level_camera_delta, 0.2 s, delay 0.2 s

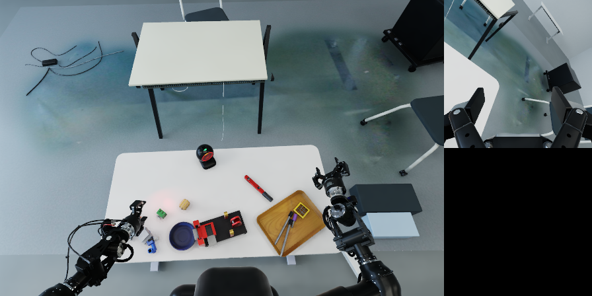R 440 985 474, 9 34 94, 69 -70 19, 87. L -368 1095 305, 13 71 69, 4 -70 71, 74. Camera 1292, -2 87 49, 100 2 0

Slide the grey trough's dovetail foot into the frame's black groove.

R508505482482498501500 L456582430469540543498
